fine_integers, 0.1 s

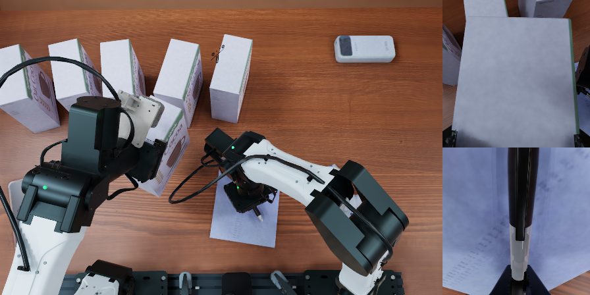R 186 -43 28, -21 -11 -97, 47 -88 0, 10. L 262 160 265, 54 -28 -79, -45 -89 1, 61. Camera 33 26 911, 31 0 -95, -1 -100 -1
18608,-4326,2838,29724,7474,-3570,1003,26180,16014,26541,27630,-6505,9325,6090

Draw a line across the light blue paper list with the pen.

17804,-5102,2297,29597,7439,-3968,26,26163,16023,26537,27628,-6521,9331,1948
